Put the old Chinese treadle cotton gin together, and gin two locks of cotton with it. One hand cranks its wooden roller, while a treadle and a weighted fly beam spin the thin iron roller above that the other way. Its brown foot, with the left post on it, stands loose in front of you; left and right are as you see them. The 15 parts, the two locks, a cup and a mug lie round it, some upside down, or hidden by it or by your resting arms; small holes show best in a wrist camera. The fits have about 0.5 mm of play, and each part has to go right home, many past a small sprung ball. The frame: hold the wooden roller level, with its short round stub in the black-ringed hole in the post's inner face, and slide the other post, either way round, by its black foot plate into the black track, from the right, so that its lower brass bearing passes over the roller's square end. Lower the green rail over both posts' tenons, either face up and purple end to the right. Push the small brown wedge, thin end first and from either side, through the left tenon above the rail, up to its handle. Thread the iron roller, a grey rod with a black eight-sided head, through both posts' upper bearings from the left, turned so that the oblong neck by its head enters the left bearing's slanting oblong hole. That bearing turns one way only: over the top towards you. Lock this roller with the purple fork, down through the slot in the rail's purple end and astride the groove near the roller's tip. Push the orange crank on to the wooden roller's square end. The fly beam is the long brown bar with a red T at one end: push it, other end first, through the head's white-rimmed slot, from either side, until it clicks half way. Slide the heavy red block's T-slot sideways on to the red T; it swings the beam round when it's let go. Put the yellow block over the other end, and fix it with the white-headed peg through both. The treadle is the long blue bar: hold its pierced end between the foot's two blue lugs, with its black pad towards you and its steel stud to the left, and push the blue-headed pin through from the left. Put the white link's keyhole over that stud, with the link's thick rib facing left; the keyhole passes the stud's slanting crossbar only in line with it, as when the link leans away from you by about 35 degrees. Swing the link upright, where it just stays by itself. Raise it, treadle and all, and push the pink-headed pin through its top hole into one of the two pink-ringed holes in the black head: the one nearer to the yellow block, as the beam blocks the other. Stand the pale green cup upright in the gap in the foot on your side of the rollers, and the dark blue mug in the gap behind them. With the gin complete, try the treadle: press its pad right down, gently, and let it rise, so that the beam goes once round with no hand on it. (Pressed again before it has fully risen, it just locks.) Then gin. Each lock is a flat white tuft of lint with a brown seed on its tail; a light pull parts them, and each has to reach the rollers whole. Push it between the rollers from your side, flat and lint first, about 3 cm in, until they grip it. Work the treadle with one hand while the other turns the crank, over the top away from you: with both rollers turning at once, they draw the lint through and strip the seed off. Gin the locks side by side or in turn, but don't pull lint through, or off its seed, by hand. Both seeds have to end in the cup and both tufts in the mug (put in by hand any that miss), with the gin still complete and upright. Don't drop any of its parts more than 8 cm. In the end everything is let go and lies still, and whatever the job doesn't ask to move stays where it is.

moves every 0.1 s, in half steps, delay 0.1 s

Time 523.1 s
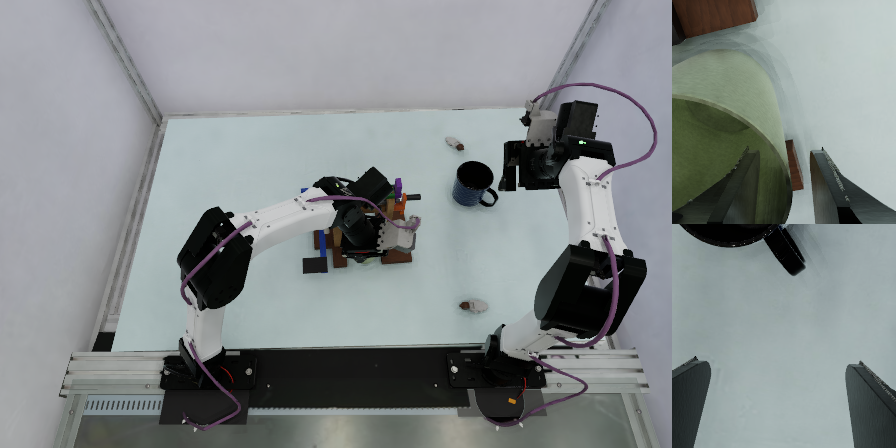C560 R592700392489583555599507509061 L512728361541591494482502402022

R488524576498514498500 L507436495501502494500
R492524565497516496500 L507432495503502493500
R494514556501514496500 L504436491
R493506560505514495500 L502436489
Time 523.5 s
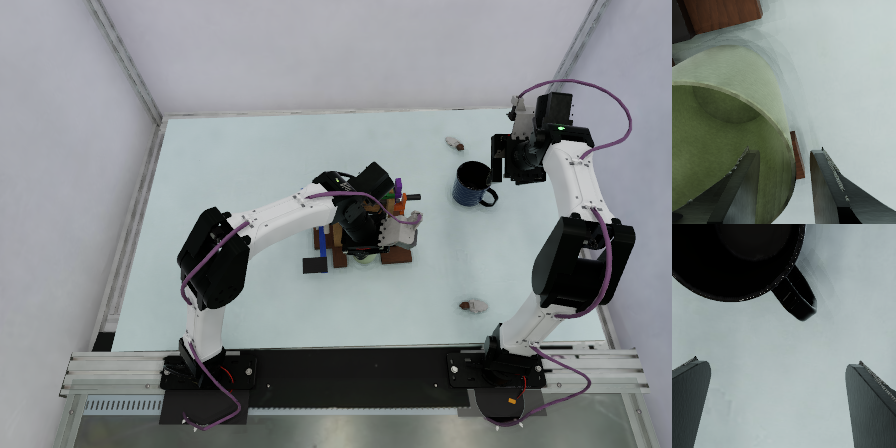C560 R589707400493587549600508502061 L513724361541591494482501402022

R491510559504512497500 L504438491501502494500
R489508553504510497500 L504440491501502494500
R494500546506508497500 L504444491503502493500
R495496540508506497500 L504452489501502494500
